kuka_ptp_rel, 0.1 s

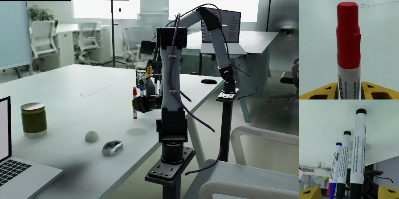R joints 18 109 79 -54 -45 90, 314 -176 115, -15 69 -70, -95 -31 -11, 45. L joints -65 116 35 62 -48 -12, 284 85 69, 94 -25 -23, -27 -96 -5, 15. Camera -296 1189 468, 41 -87 -29, -91 -42 0

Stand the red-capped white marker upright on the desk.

R: GRIP(44.5)
L: PTP_REL {A1 0.00, A2 0.45, A3 0.16, A4 -0.07, A5 -0.03, A6 -0.14}
L: GRIP(0.0)
